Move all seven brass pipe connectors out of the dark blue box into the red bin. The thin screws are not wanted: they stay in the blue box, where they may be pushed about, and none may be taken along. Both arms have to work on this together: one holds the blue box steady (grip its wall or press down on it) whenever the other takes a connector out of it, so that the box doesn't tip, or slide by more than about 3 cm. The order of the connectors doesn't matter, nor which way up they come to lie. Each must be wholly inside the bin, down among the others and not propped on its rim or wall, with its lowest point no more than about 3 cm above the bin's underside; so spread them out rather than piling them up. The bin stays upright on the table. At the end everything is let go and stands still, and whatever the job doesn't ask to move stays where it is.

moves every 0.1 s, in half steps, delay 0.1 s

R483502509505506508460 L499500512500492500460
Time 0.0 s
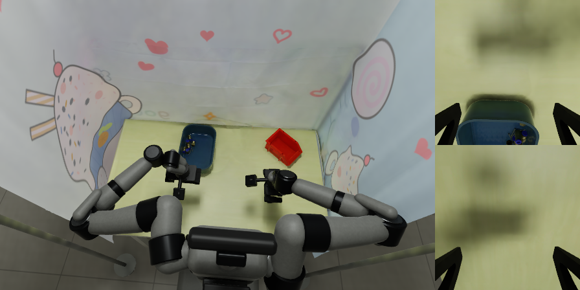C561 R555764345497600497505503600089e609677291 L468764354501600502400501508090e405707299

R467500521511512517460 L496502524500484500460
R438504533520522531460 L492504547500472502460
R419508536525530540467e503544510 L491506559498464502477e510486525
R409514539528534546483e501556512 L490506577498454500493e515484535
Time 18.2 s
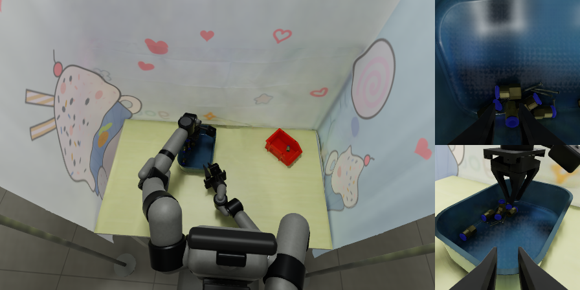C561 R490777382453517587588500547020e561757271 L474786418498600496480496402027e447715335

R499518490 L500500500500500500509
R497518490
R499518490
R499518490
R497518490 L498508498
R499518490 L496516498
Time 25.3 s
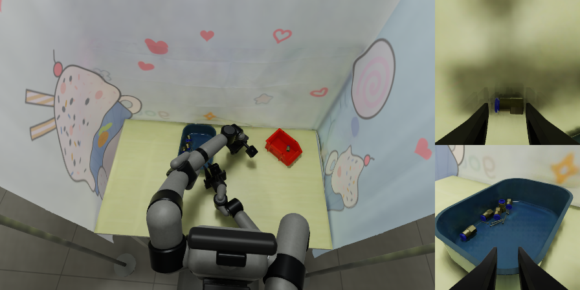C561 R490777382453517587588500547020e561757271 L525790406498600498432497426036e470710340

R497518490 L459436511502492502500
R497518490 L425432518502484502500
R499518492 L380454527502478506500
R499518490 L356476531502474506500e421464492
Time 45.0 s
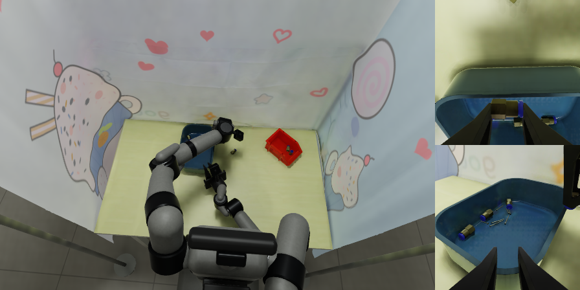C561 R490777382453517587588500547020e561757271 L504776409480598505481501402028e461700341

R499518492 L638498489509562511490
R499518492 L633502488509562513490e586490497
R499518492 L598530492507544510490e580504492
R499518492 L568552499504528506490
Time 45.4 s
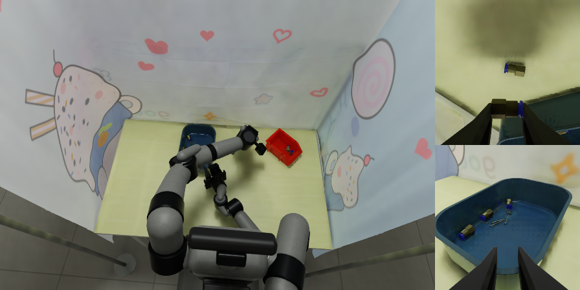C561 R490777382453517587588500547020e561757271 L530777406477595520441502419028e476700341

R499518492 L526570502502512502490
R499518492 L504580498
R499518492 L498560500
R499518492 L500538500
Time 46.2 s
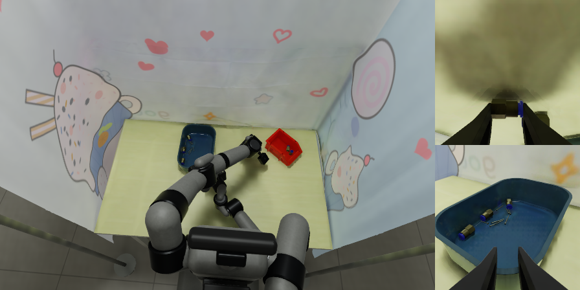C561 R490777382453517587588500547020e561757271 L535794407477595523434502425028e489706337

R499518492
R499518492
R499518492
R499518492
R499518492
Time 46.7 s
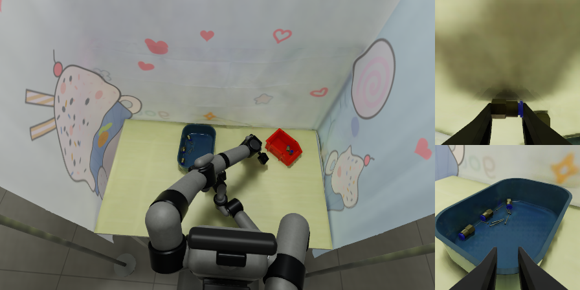C561 R490777382453517587588500547020e561757271 L535794407477595523434502425028e489706337

R499518492
R499518492
R499518492
R499518492
R499518492 L500500500500500500518
R497518492 L500500500500500500518
R499518492 L500500500500500500516
R499518492
R499518492
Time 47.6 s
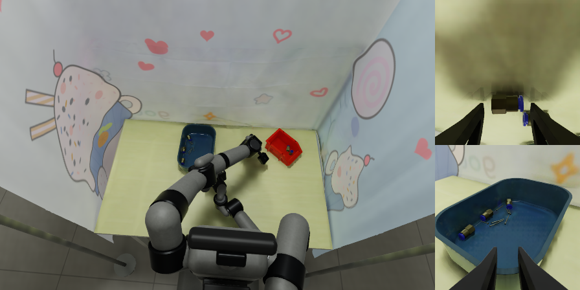C561 R490777382453517587588500547020e561757271 L535794407477594523434503425044e489706338

R499518492
R499518492
R499518492 L504486498
R497518492 L506472494
R499518492 L505458490
R499518492 L498452494
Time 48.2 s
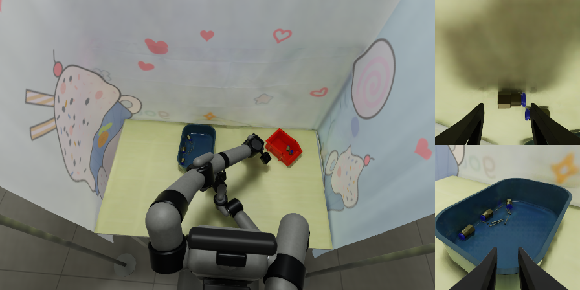C561 R490777382453517587588500547020e561757271 L538790406479595524434504425044e486704338

R499518492 L456444497496492498500
R499518492 L423440496492486495500
R499518492 L372458508492480497500
R499518492 L346482510492478497500
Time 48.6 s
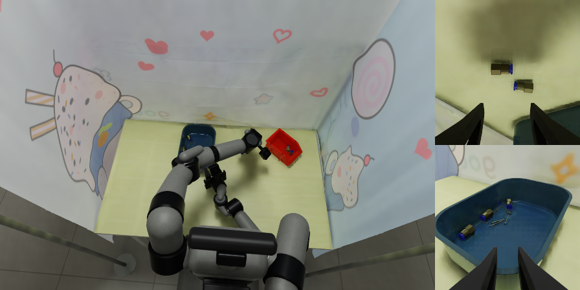C561 R490777382453517587588500547020e561757271 L531778405482596520437505422044e473699341

R499518492 L340494506490476495500
R499518492 L346492506489476493500
R499518492 L352490507494470498500
R499518492 L354490507498466504500
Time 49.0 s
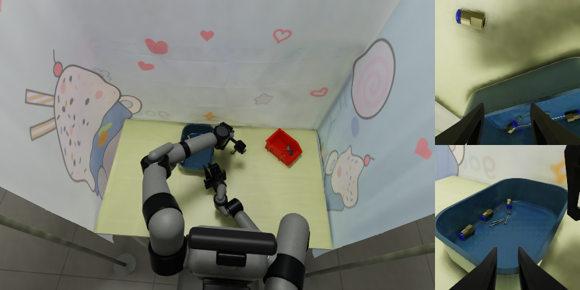C561 R490777382453517587588500547020e561757271 L501776406483598510451500413044e452695339

R499518492 L358502503501456514500
R499518492 L362506503506448522500
R499518492 L396530502504460520500e494518494
R499518492 L422554498501474514500
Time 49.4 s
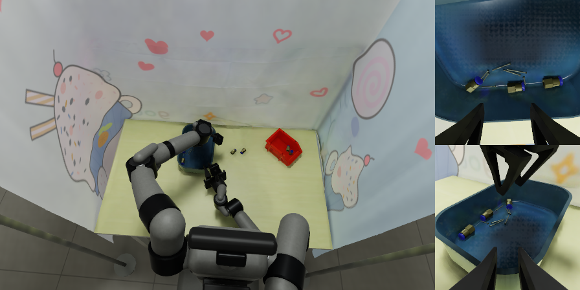C561 R490777382453517587588500547020e561757271 L474775408471595507480501402044e443693337

R499518492 L455564489498484506500
R499518492 L481556489496496502500
R499518492 L494540498
R499518492 L494532502
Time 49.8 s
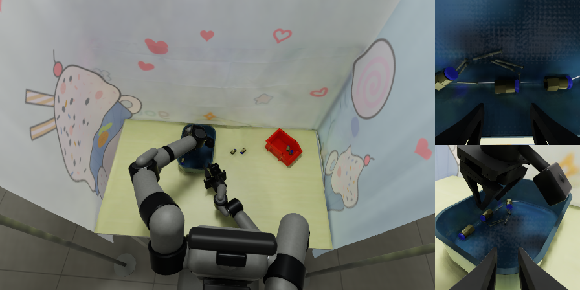C561 R490777382453517587588500547020e561757271 L465786407466594503489499401044e443699336

R499518492 L492520501
R499518492 L498512496
R499518492 L500504498
R499518492
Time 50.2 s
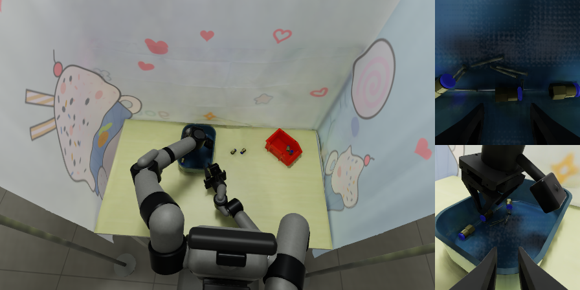C561 R490777382453517587588500547020e561757271 L465788408466594503489499401044e444701336

R499518492
R499518492
R499518492
R499518492
R499518492
R499518492
R499518492
R499518492
R499518492
R499518492 L498508498
R499518492 L498516496
R499518492 L498522494
R499518492 L498522496
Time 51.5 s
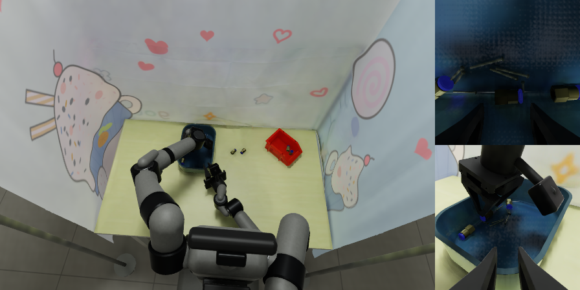C561 R490777382453517587588500547020e561757271 L464790408466594503489499401044e444701336

R499518492 L496518500
R499518492 L496516502
R499518492 L498508502
R499518492
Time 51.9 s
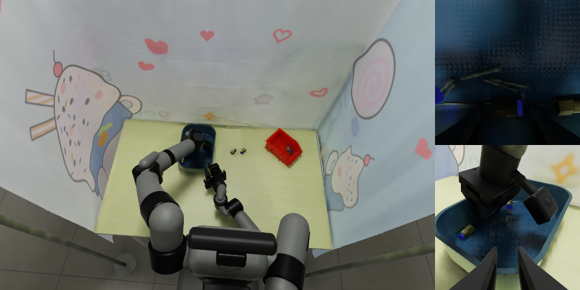C561 R490777382453517587588500547020e561757271 L463794407466594503489499401044e445703336

R497518492
R499518492
R499518492
R499518492
R499518492
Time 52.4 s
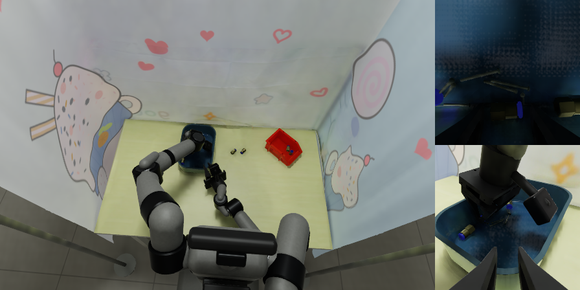C561 R490777382453517587588500547020e561757271 L463794407466594503489499401044e445704336

R499518492
R499518492
R499518492
R499518492
R499518492
R499518492
R499518492 L500502500500500500460
R499518492 L500502500500500500460
R499518492 L500502500500500500472
R499518492 L500500498500500500473
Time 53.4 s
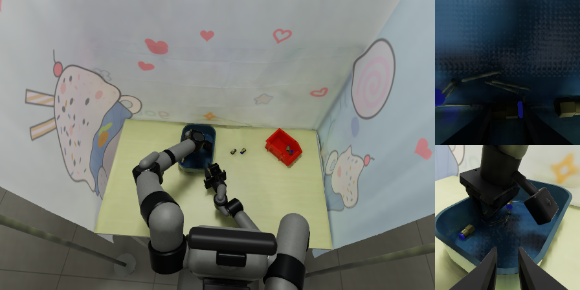C561 R490777382453517587588500547020e561757271 L463794408466594503489499401029e445703336

R499518492 L500500498500500500473
R499518492 L504486498
R499518492 L510474497
R499518492 L514456499500498496490
R499518492 L514444499500498494490
R499518492 L530428500499500490490
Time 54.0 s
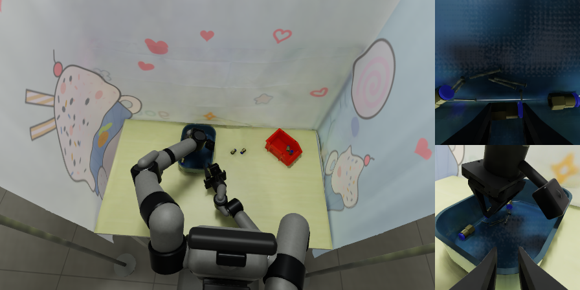C561 R490777382453517587588500547020e561757271 L467789407468595504488500401029e444701336

R499518492 L550418494499504484490
R499518492 L590436491497518484490
R499518492 L616460491497532486490
R499518492 L637482485497538490490
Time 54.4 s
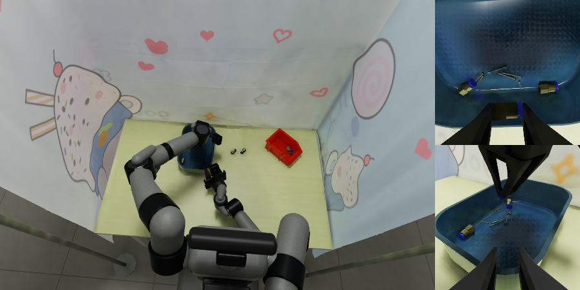C561 R490777382453517587588500547020e561757271 L479776407477597505480501402029e443695336

R499518492 L647492481500540494490
R497518492 L643498481502540504490
R499518492 L639498485505540510490
R499518492 L639498487507540512490
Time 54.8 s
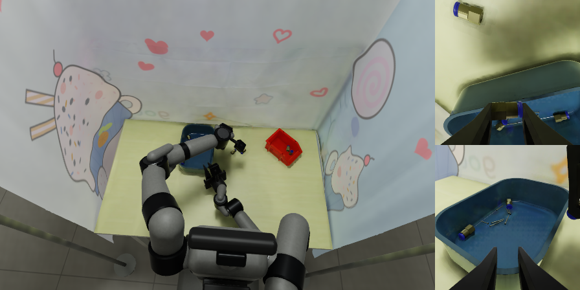C561 R490777382453517587588500547020e561757271 L507775403481598511454501411029e454697340

R499518492 L643498485509540509490
R499518492 L641500485507540510490
R497518492 L641502483507540510490
R499518492 L609532486505530508490
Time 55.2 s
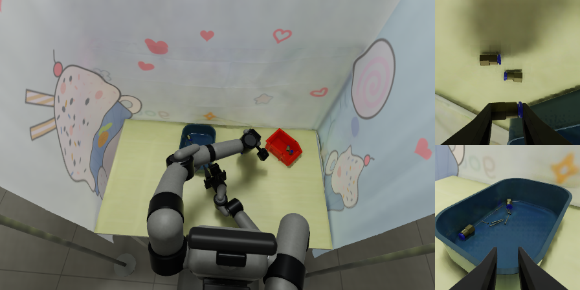C561 R490777382453517587588500547020e561757271 L534775402479595523431502428029e474698341

R499518492 L579562486502522506490
R499518492 L534578493500510502490
R499518492 L508578497
R499518492 L500554504
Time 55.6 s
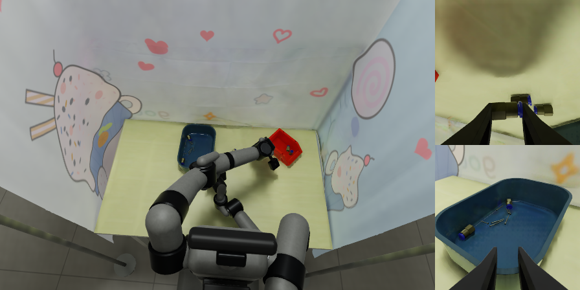C561 R490777382453517587588500547020e561757271 L547787401478594527422500437028e490703337

R499518492 L498538502
R499518492 L508514501
R499518492 L510500499
R499518492 L504496500
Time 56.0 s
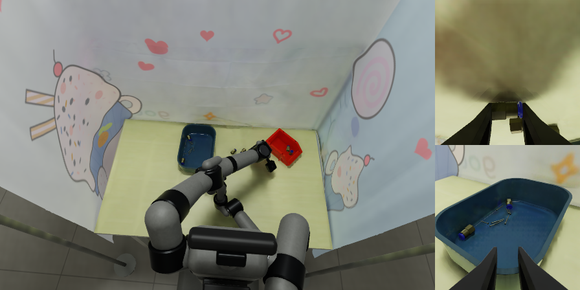C561 R490777382453517587588500547020e561757271 L546794401478594526422500437028e495705335

R499518492 L500498502
R499518492
R499518492
R499518492
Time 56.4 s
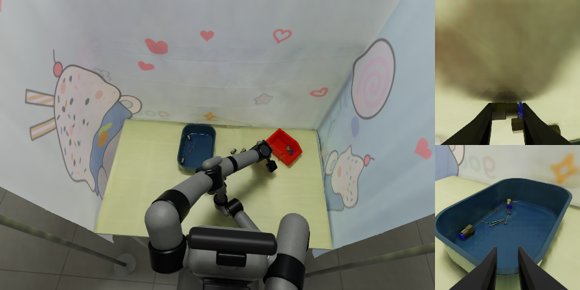C561 R490777382453517587588500547020e561757271 L546794401478594526422500437028e495705335

R499518492
R499518492
R499518492
R499518492
R499518492
R499518492
R499518492 L500500500500500500515
R499518492 L500500500500500500515
R499518492 L500500500500500500513
R499518492
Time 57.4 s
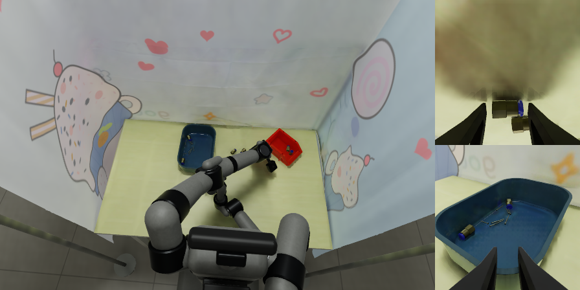C561 R490777382453517587588500547020e561757271 L546794401478594527422500437041e495705335

R499518492
R499518492
R499518492
R499518492 L504486496
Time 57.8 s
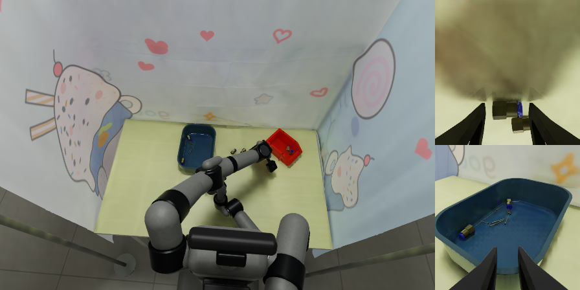C561 R490777382453517587588500547020e561757271 L546794401478594527422500437042e495705335

R499518492 L507472491
R499518492 L505454492
R499518492 L498446494
R499518492 L456442501496490500500
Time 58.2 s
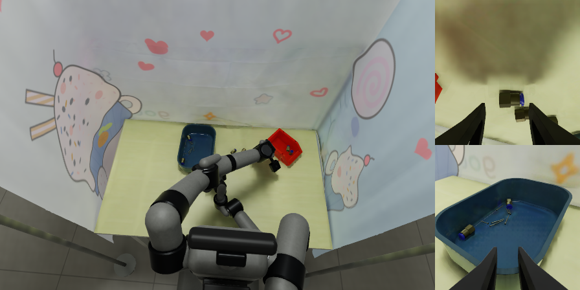C561 R490777382453517587588500547020e561757271 L549788399481594527421501438042e490703337

R499518492 L418440504494482496500
R499518492 L369460520496472496500
R499518492 L346484526494468498500
R499518492 L341496522492468497500
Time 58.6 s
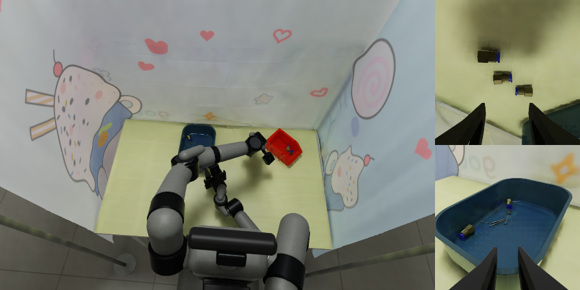C561 R490777382453517587588500547020e561757271 L535777400482596521429503429042e473698341

R499518492 L349490520492468495500
R499518492 L355484517493468492500
R499518492 L357482515493466492500
R499518492 L355492495496454500500
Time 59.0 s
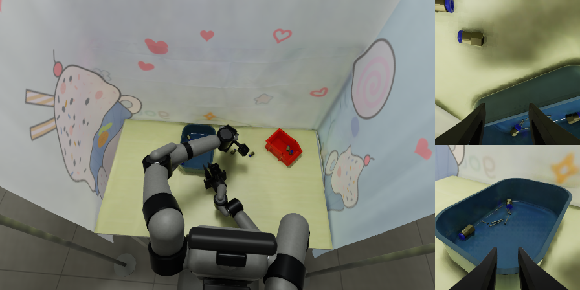C561 R490777382453517587588500547020e561757271 L506776403483598511446500416042e452695339

R499518492 L356496479501442510500
R499518492 L368504458503438518500
R499518492 L379512443502436522500
R499518492 L412532451499452516500
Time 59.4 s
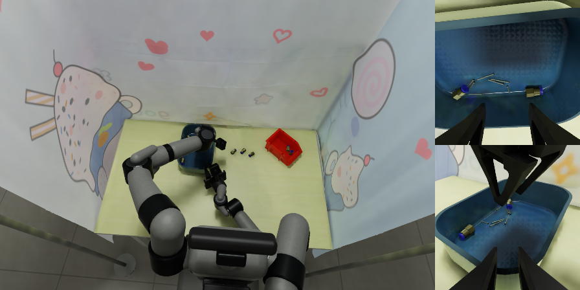C561 R490777382453517587588500547020e561757271 L477775399473596504486500401042e440692335

R499518492 L439548467501468510500
R499518492 L464554477498484504500
R499518492 L481554483
R499518492 L489540493
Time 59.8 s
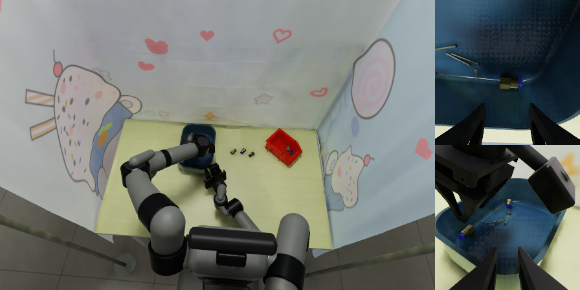C561 R490777382453517587588500547020e561757271 L466783393467594498506500400042e438695334

R499518492 L492534499
R499518492 L496518502
R499518492 L500506500
R499518492
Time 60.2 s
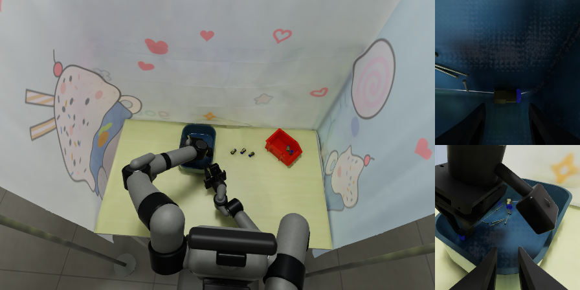C561 R490777382453517587588500547020e561757271 L464789392466594497506499400042e438699333

R499518492
R499518492
R499518492
R499518492
R499518492
R499518492
R499518492
R499518492
R499518492
R499518492
R499518492 L498508498
R499518492 L496514498
R499518492 L496520496
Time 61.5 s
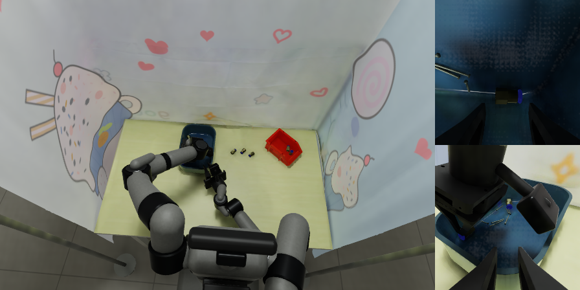C561 R490777382453517587588500547020e561757271 L465789393467594498506500400042e438699333

R499518492 L494520498
R497518492 L492518499
R499518492 L492516501
R499518492 L494512500
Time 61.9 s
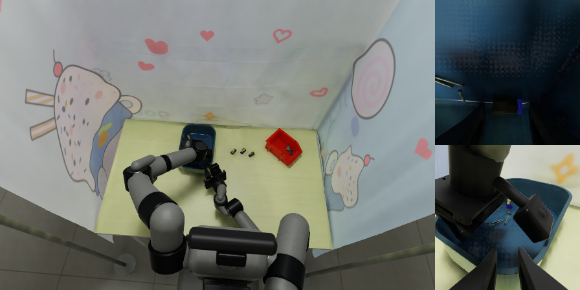C561 R490777382453517587588500547020e561757271 L464793392467594498506499400042e438701333

R499518492 L498506500
R499518492
R499518492
R499518492
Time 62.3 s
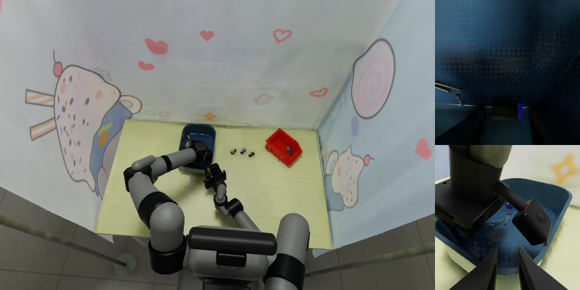C561 R490777382453517587588500547020e561757271 L464794392467594497506499400042e439702333

R499518492
R499518492
R499518492
R497518492
R499518492
R499518492
R499518492
R499518492
R499518492 L498500500500500500460
R499518492 L498500498500500500460
R499518492 L500500500500500500473
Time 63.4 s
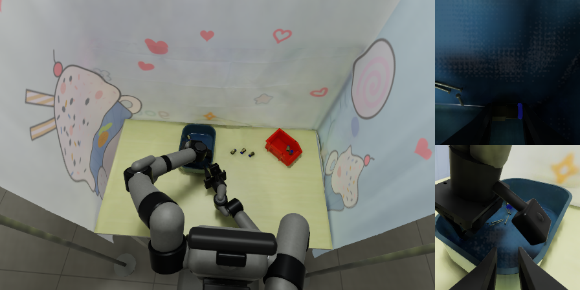C561 R490777382453517587588500547020e561757271 L463794392467594498506499400029e439702333

R499518492 L502500500500500500473
R499518492 L500500500500500500473
R499518492 L502486500
R499518492 L508472499
R499518492 L514456501500500496490
R499518492 L512448501500498494490
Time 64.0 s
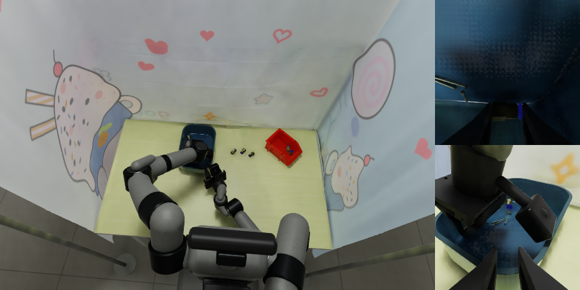C561 R490777382453517587588500547020e561757271 L465791393467595499505500400029e438701333

R499518492 L522434504499500490490
R499518492 L535422509499504486490
R499518492 L569432531499532484490
R499518492 L590452545499558488490
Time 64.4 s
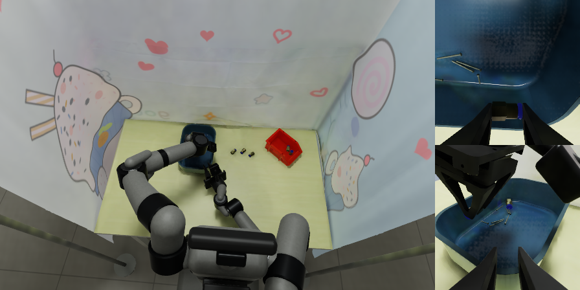C561 R490777382453517587588500547020e561757271 L471778395475597500499500400029e436694333

R499518492 L607476538497566490490
R499518492 L615486531497566490490
R499518492 L621494507502552500490
R499518492 L625496488509538511490
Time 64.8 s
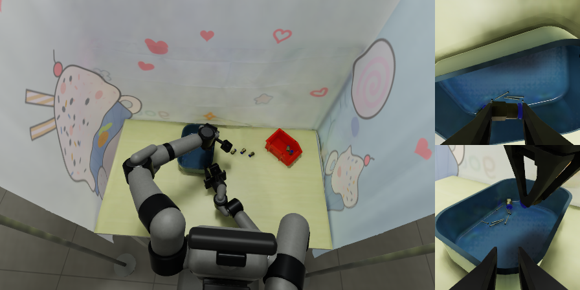C561 R490777382453517587588500547020e561757271 L492774402483598509456500410029e442693336

R499518492 L631510462509534517490
R499518492 L629518450509532517490
R499518492 L587542463507520512490
R499518492 L554562478504512506490
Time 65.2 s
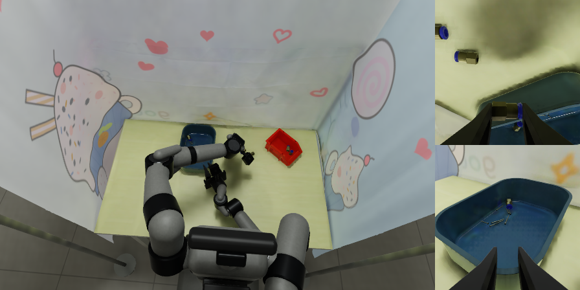C561 R490777382453517587588500547020e561757271 L516777395477595521435501424029e456696340

R499518492 L513578491
R499518492 L497584492
R499518492 L496558498
R499518492 L496538498
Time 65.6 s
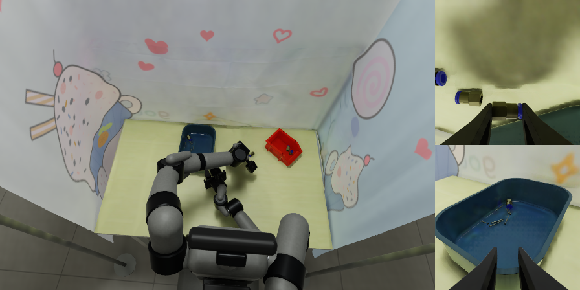C561 R490777382453517587588500547020e561757271 L519791395475594522434500425029e463703339

R499518492 L504516498
R499518492 L504504500
R499518492
R499518492
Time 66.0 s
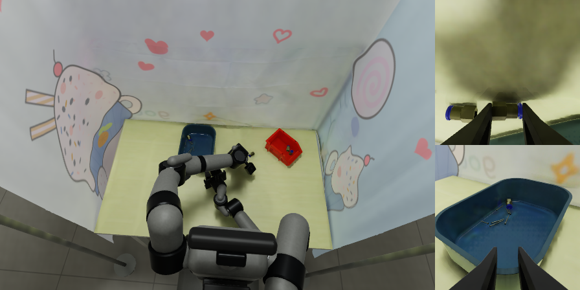C561 R490777382453517587588500547020e561757271 L519794395475594522433500425029e464705339

R499518492
R499518492
R499518492
R499518492
R499518492
R499518492
R499518492
R499518492
R499518492
R499518492 L500500500498500500514
R499518492 L500500500500500500510
R499518492 L500500498500498500509
R499518492
R499518492
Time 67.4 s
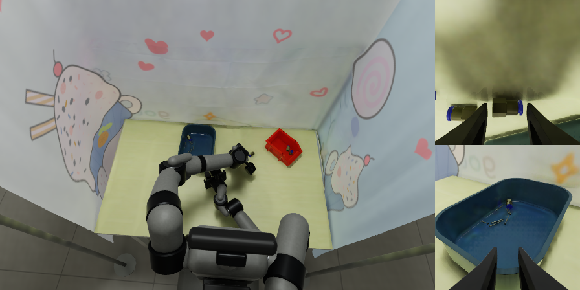C561 R490777382453517587588500547020e561757271 L519794395475594522433500426038e465705339

R499518492
R499518492 L504486496
R499518492 L508472493
R499518492 L508456493
R499518492 L503448492
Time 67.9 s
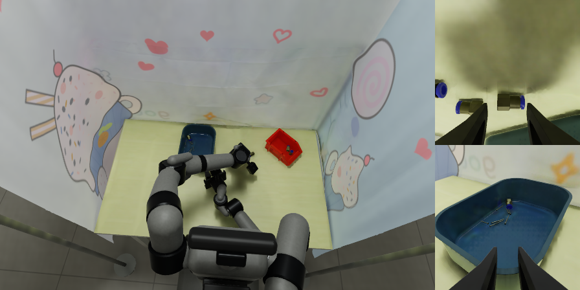C561 R490777382453517587588500547020e561757271 L521790394476594523433501426038e463703339

R499518492 L467442511494500496500
R499518492 L438436527489500493500
R499518492 L394450556489498491500
R499518492 L373468568489500491500
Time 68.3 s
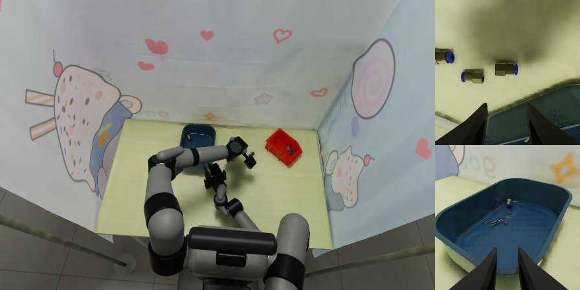C561 R490777382453517587588500547020e561757271 L515778396480596519432500427038e456696340

R497518492 L369486566491500493500
R499518492 L369494564496500496500
R499518492 L377500564506504506500
R499518492 L379506564515506517500
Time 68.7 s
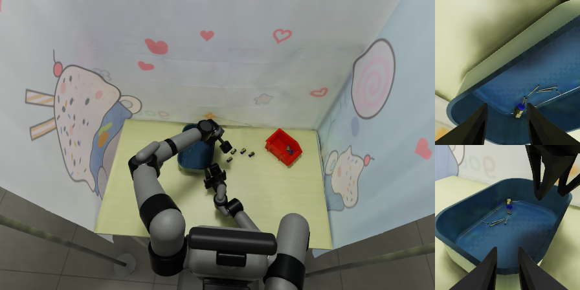C561 R490777382453517587588500547020e561757271 L489775411484597516430500428038e444692337

R499518492 L406530551515506517500e490522497
R499518492 L435550537511504509500e502538500
R499518492 L467564513
R499518492 L486558499
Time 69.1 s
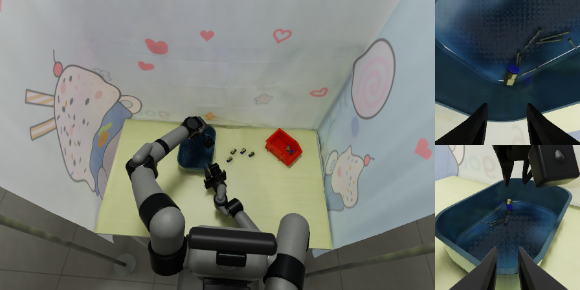C561 R490777382453517587588500547020e561757271 L471780421475593526428500430038e443695337

R499518492 L502538504
R499518492 L503528510
R499518492 L498516506
R499518492 L500510498
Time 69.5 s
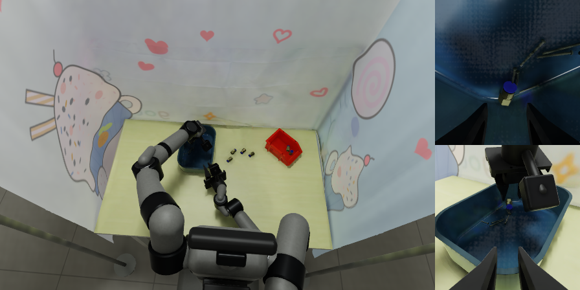C561 R490777382453517587588500547020e561757271 L470788422475593526428500430038e446699338

R499518492 L504506498
R499518492 L504504498
R499518492
R499518492
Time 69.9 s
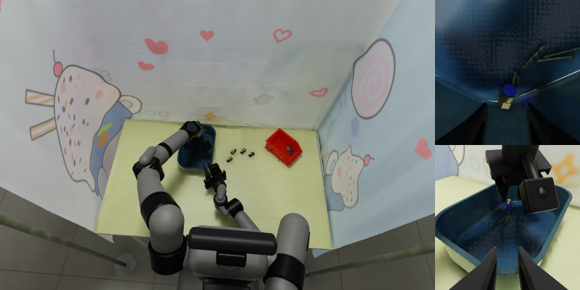C561 R490777382453517587588500547020e561757271 L470788422475594525428500430038e447700338

R499518492
R499518492
R499518492
R499518492
R499518492
R499518492
R499518492
R499518492 L496506504500500502494
R499518492 L494514506500500502493
R499518492 L494520504
R499518492 L498520502
